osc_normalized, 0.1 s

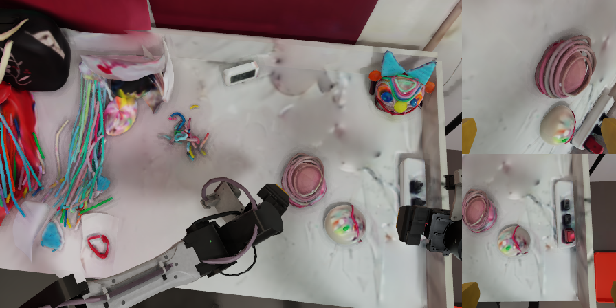R 274 -355 307, 44 -1 -90, -2 -100 0, 94. L 292 -73 112, 49 -36 -79, 61 -50 61, 93. Camera 134 -20 1061, 28 3 -96, 9 -100 0

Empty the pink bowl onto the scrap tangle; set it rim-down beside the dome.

[0.000, 0.000, 0.000, 0.000, 0.000, 0.000, -1.00, 0.004, 0.002, 0.028, -0.012, -0.013, 0.004, -1.00]
